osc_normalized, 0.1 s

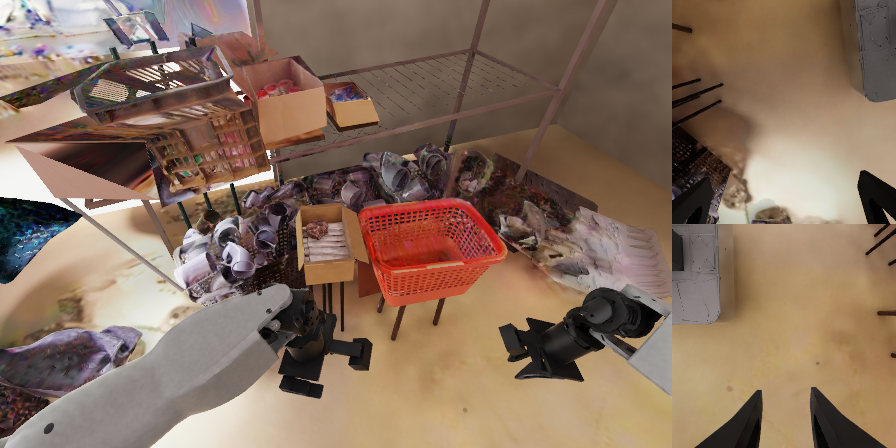R 420 -288 801, 0 35 -94, 100 -1 0, 29. L 412 93 834, 6 -15 -99, -97 21 -9, 89. Base. Head 0 44. Camera 160 60 1437, 71 0 -70, 0 -100 0

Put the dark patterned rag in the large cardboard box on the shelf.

[0.000, 0.000, 0.000, 0.000, 0.000, 0.000, 0.36, 0.000, 0.000, 0.000, 0.000, 0.000, 0.000, -0.98, 0.032, -0.008, 0.002, 0.000, 0.000]
